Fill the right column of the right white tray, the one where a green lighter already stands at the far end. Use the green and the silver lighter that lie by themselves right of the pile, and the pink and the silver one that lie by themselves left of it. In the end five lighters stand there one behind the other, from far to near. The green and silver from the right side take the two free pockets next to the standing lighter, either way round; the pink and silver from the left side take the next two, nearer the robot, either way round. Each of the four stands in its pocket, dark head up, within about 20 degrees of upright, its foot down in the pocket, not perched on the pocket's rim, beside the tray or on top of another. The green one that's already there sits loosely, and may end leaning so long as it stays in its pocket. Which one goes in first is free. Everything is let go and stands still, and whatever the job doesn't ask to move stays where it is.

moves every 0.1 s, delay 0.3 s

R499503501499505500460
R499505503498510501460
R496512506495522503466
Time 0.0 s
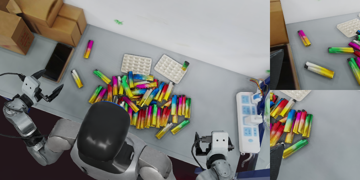C573 R561773289497559581600501502083e537766226 L428777337562525574577496437082e422784271

R495517507493530504486
R490528507489538507495
R482531509488541511500
R480533516490547514500e530418486
R477541516491554522500
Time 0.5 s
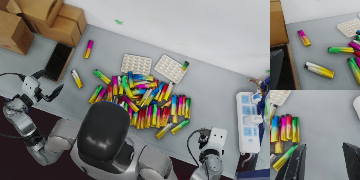C573 R562779292522564574596499472036e541765230 L428777337562525574577496437082e422784271

R482550509489552524500
R485553501484543521500
R486551498483526517500
R484549498481512514500
R486542500483501509500
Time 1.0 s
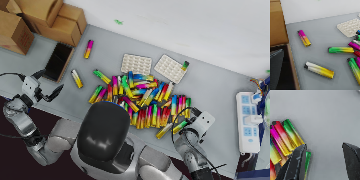C573 R556790303545576548566507425036e551751235 L428777337562525574577496437082e422784271

R488533506487496505500
R493524504491495501500
R492519505495496501500
R494512503498497500500
R496506504
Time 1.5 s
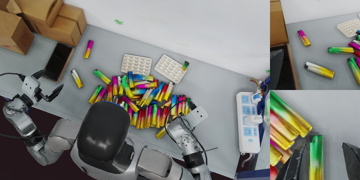C573 R550808304535590527559501419036e550769247 L428777337562525574577496437082e422784271

R498500504e503497502
R498498505e503496502
R499497504
R499497504
R500496504
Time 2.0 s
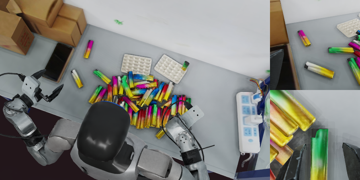C573 R549812304535591524560498420036e549771249 L428777337562525574577496437082e422784271

R500496504
R500496504
R500496504
R500496504
R500496504
R500496504
R499497503
R499498502
R500498501
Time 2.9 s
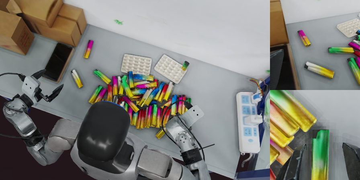C573 R549812304535590525561498421036e549770249 L428777337562525574577496437082e422784271

hold
hold
hold
hold
R500501501
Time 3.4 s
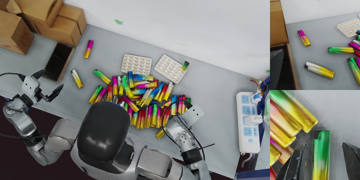C573 R548811305535590526561499421036e550770249 L428777337562525574577496437082e422784271

R501502501
R502504501501501500500
R503507501
R503509500
R501510499
R500511498
R500512498
R500511498
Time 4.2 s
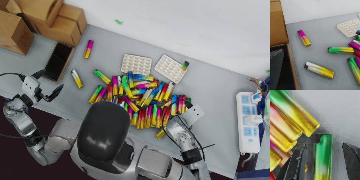C573 R549813306535590527561500421036e549770249 L428777337562525574577496437082e422784271

R500510499
R499507499
R499505498
R499503498499501500465
R499503498499501500465
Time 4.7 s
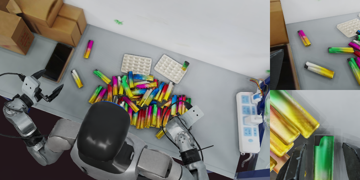C573 R549816306535590527561500421036e548771249 L428777337562525574577496437082e422784271

R498504498499501500479
R498504498499500500482
R498503498499500501482
R498503498499500501482
R498504498
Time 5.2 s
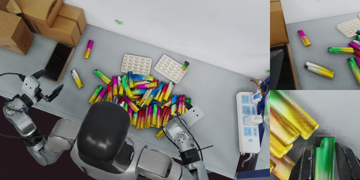C573 R549816305536589527560500420020e548772248 L428777337562525574577496437082e422784271

R499503498
R498500498501500502490
R498497499502500504490
R501491497505494505490
R503486497507487506490
R509488492505471504490
R511490492504460502490
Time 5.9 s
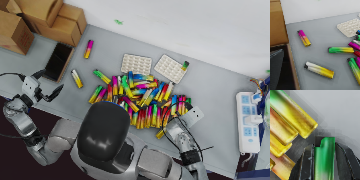C573 R550815305533590530561504421020e549768246 L428777337562525574577496437082e422784271

R516495487500449498490e511454485
R521499485499443496490e506462491
R525503483498444493490
R528506481497448491490
R521509486499461493490
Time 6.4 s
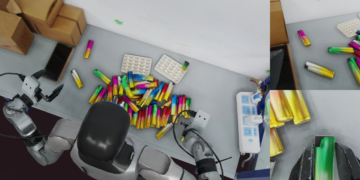C573 R554812300506588547595509471020e555752239 L428777337562525574577496437082e422784271

R516512488498472495490
R510511492498486497490
R507509495499495498490
R504507495499500499515
R504504497500501499515
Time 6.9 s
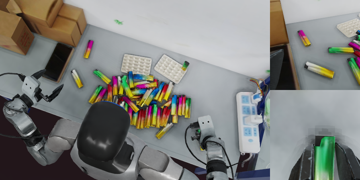C573 R561815295487589544596501527020e556746240 L428777337562525574577496437082e422784271

R504501499500501499512
R504501499
R504501498
R504501498
R504501498
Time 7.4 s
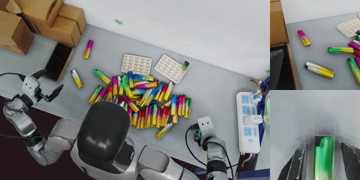C573 R560816294487589544596501528033e556746241 L428777337562525574577496437082e422784271

R504500497494501498500
R505499496489502497500
R504500493476502494500
R502501490467503492500
R502504482457503490500
R502509472451505489500
R505511469453505488500
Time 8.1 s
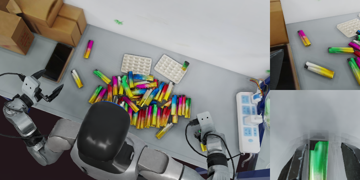C573 R562814298493596528595499530033e558747249 L428777337562525574577496437082e422784271

R510509470458505487500
R510506475472504491500
R509505483484503493500
R507503490493502496467
R503503496497501498467
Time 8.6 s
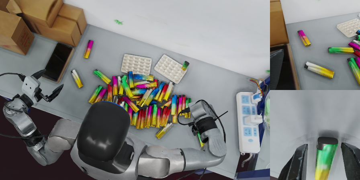C573 R561817293506596472596503529033e559752272 L428777337562525574577496437082e422784271

R500502497498501500481
R500502498498501500481
R500502498498501500481
R500502498
R500502498
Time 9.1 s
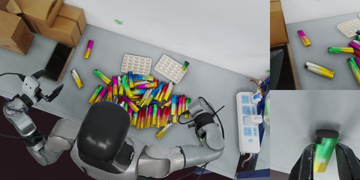C573 R562817291508594468596501527020e558752275 L428777337562525574577496437082e422784271

R500502498
R500502498
R500502498
R500502498
R500502498
R500497498500500500490
R500492499501500501490
R501479502510500502490
R503468508518500503490
R503458517531500506490
R501455526540499509490
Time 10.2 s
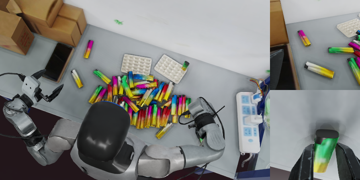C573 R563815290507595469596501526020e558749270 L428777337562525574577496437082e422784271

R500456537551500509490e489434445
R497456553560500509490e473410475
R489462571567505507490
R483471582573510508490
R486478574568518503490
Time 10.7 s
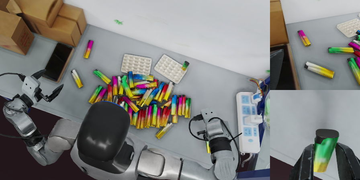C573 R566800290499599515597498523020e559735252 L428777337562525574577496437082e422784271

R487484564558523500490
R483488558543523493490
R479489557534523490490
R478490552521524487490
R477495545510525488490
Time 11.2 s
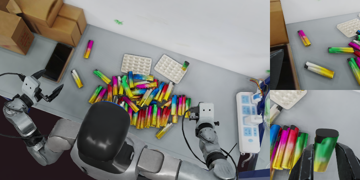C573 R557793322509548587600493493020e557739251 L428777337562525574577496437082e422784271

R479500539503524489490
R479503536501522491490e467546553
R486508531499518492490e466534545
R490507529499515493490
R498505522500510494490
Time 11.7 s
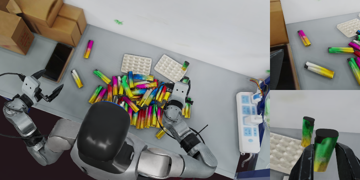C573 R544791345544527586590487458020e552768265 L428777337562525574577496437082e422784271

R500505516501505496490
R501502509501502497490
R497498507
R496495506
R496495505
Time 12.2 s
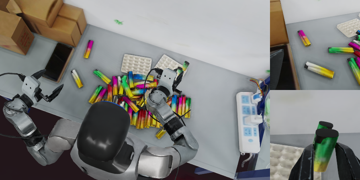C573 R543795353557526578582481446020e542776277 L428777337562525574577496437082e422784271

R496494504
R495494504502498499490
R495494504
R495494504502498499490
R496493504502498499490
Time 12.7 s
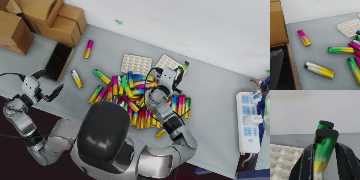C573 R543796353558526577582480446020e541776278 L428777337562525574577496437082e422784271

R496493504
R496495503
R497496503
R498496503
R498496503
R498496503
R498496503
R498496502
R498497501
R499499501
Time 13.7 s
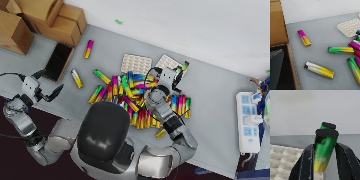C573 R542795354557525578582480447020e541776278 L428777337562525574577496437082e422784271

hold
R499499501
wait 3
R501501502
R503503503501500501490
R506505505
R508507506502500501490
R508506505
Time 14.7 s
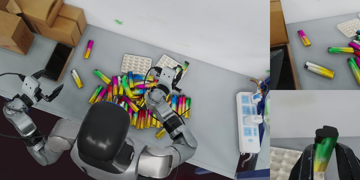C573 R542795354557524579582480447020e541776278 L428777337562525574577496437082e422784271

R506503504
R503501502
R502499501
R502498500
R501498500
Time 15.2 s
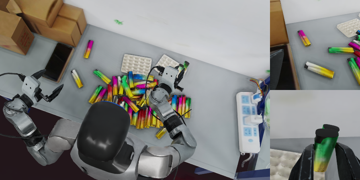C573 R544797356556524579583481447020e541776279 L428777337562525574577496437082e422784271

hold
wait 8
R500501501499501498490
R499502502498501496490
R497504504494501492490
R495507505492500489490
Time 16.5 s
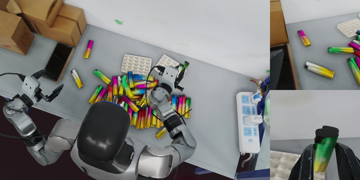C573 R545797356557523579582482446020e540776280 L428777337562525574577496437082e422784271

R495508504492500489490
R497509503493500490490
R498508501495500494490
R498507500497500497490
R498506499
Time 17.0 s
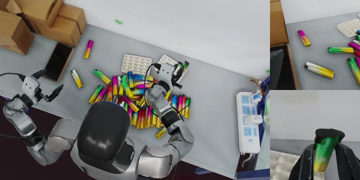C573 R544798358560522577579468447020e538775283 L428777337562525574577496437082e422784271

R497505500
R497504499500499500490
R496504499
R497504499501499503490
R498504499501499505490
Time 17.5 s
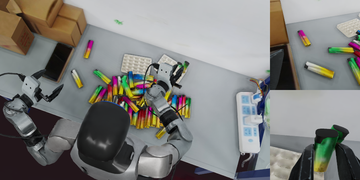C573 R544799359561522576578465448020e537776283 L428777337562525574577496437082e422784271

R500504499503499509490
R502504499504499511490
R504504499504499512490
R504504499503499512490
R505504498503499512490
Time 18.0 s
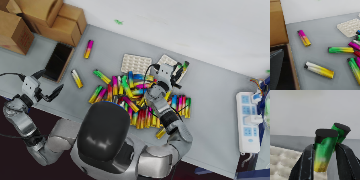C573 R544800358559523578581473447020e538776282 L428777337562525574577496437082e422784271

R505504498502500512490
R505504498502500511490
R504504499502500510490
R503503498501499507490
R501503499500499505490
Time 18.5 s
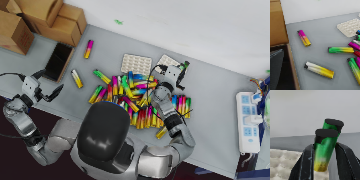C573 R546800358554528579584489446020e540776279 L428777337562525574577496437082e422784271

R500503499e498503496
R499504499
R499502499
R498502499
R497503499
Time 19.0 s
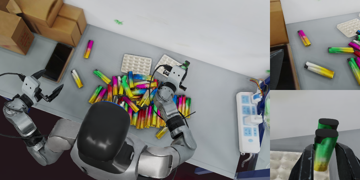C573 R547801358552531579584496446020e540777278 L428777337562525574577496437082e422784271

R498503499
R498503499
R498503499
R498503499
R498503500
R498503499
R498502499
R498502499
R498502500
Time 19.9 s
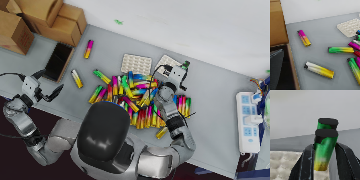C573 R547801358552531580584496447020e540777277 L428777337562525574577496437082e422784271

R499502500
R499502500
R499502499
R499502499
R499502500
R499502500
R499502499
R499502500
R499502500
R499502499
R499502499
R499502500500500500523
R499502500500500500523
R499502499500500500519
R499502499
R499502499
R499502499
R499502500
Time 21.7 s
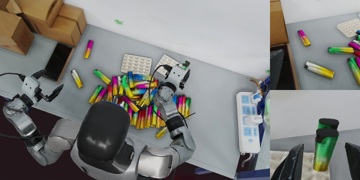C573 R547801358552531580585496447042e540777277 L428777337562525574577496437082e422784271

R498502499
R498501498
R494496492
R490492486
R486490478498500501500
R483490474497500502500
R483495466492500507500
R483500460489500510500
R483507450484500515500
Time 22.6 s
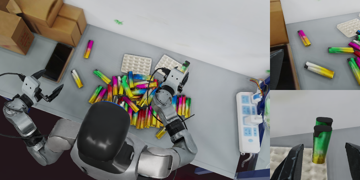C573 R544797351553531579584496446042e542777272 L428777337562525574577496437082e422784271

R483510444481500519500
R482512436478501522500e502500463
R479513431476501524500e500499461
R478512430476500524496
R479510431477500523500
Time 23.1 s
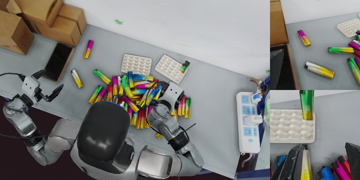C573 R539799329545558567583500444042e546775261 L428777337562525574577496437082e422784271

R476514438479500522500
R474517444481501521500
R474519458485500516500
R474520468488500512500e497495486
R477518482492500508500e496502496
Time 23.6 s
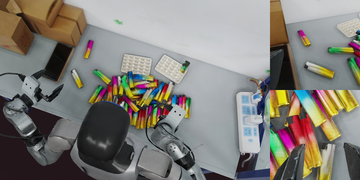C573 R531804301524587543580508440039e547772246 L428777337562525574577496437082e422784271

R482516488495499505500
R488511493497500503500
R493508494497500502500
R495506493496500501500
R496505493496500501500
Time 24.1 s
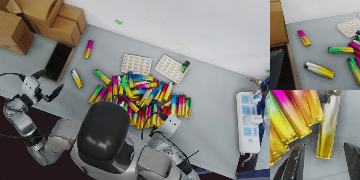C573 R524809295515592536579511439039e545771241 L428777337562525574577496437082e422784271

R496505493497499502500
R496505493497499502500
R496505493497499502500
R496505493497500501500
R496504493497500501500
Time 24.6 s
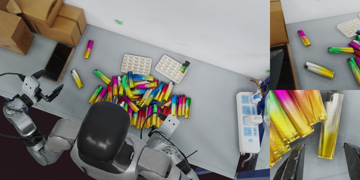C573 R523810295514593535579511439039e545772242 L428777337562525574577496437082e422784271

R496504493497500501500
R496505493497499502500
R496505493497499502500
R496505493497500502500
R497504493496500501500
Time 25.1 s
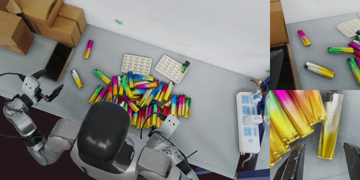C573 R523810295515592535579510439039e545772241 L428777337562525574577496437082e422784271

R497505493496500501500
R496505493497500502500
R495505493497499502500
R495505493497499502500
R496504493497499502500
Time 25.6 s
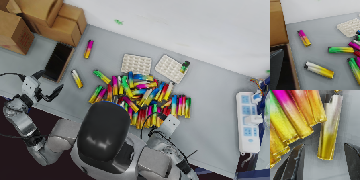C573 R524810295515592535579510439039e545772242 L428777337562525574577496437082e422784271

R496504493497499502500
R496504493497500502500
R495504493497500502500
R495504493497500502500
R495504493497500502500
